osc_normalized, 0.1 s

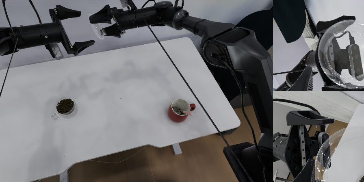R 519 49 344, 17 97 -16, 42 -22 -88, 90. L 501 101 357, 35 -90 -26, 88 22 42, 99. Camera 26 41 704, 49 -13 -86, -25 -97 0

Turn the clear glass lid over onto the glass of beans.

[0.000, 0.000, 0.000, 0.000, 0.000, 0.000, 0.01, 0.011, -0.027, -0.009, 0.000, 0.000, 0.000, -1.00]
